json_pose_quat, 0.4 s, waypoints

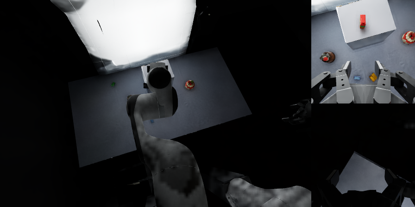R 338 -555 261, 14 9 -99, -53 85 0, 85. L 673 60 288, 33 -9 -94, -27 -96 0, 45. Camera 356 166 1009, 30 -9 -95, -29 -96 0
{"right": {"position": [0.338, -0.555, 0.261], "rotation": [0.079, -0.276, 0.958, 0.024], "gripper": 0.085}, "left": {"position": [0.673, 0.060, 0.288], "rotation": [0.021, 0.976, -0.132, 0.173], "gripper": 0.045}}

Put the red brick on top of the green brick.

{"right": {"rotation": [0.079, -0.276, 0.957, 0.025]}, "left": {"position": [0.675, 0.059, 0.288], "rotation": [0.020, 0.976, -0.132, 0.173]}}
